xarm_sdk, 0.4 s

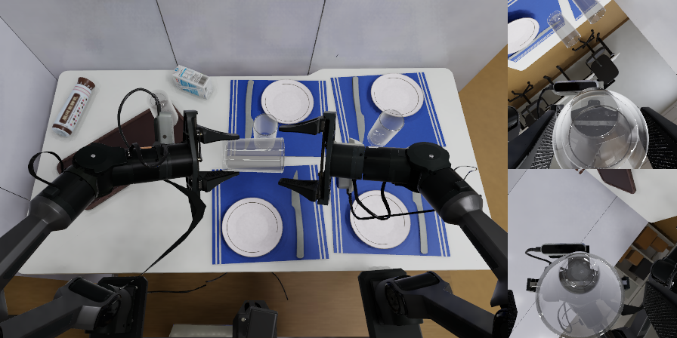R 235 -64 309, 23 94 -25, -77 2 -64, 93. L 241 36 306, 24 -91 -35, 78 -3 62, 59. Camera -1 1 863, 36 -1 -93, -2 -100 0
right.set_servo_cartesian([234.8, -64.3, 308.5, -111.0, 46.7, -29.2])
right.set_gripper_position(793)
left.set_servo_cartesian([240.6, 36.0, 306.3, 119.0, 44.4, 36.2])
left.set_gripper_position(499)

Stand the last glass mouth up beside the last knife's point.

right.set_servo_cartesian([239.1, -33.9, 304.7, -111.5, 46.7, -31.0])
right.set_gripper_position(755)
left.set_servo_cartesian([240.6, 36.0, 306.2, 119.0, 44.4, 36.2])
left.set_gripper_position(146)
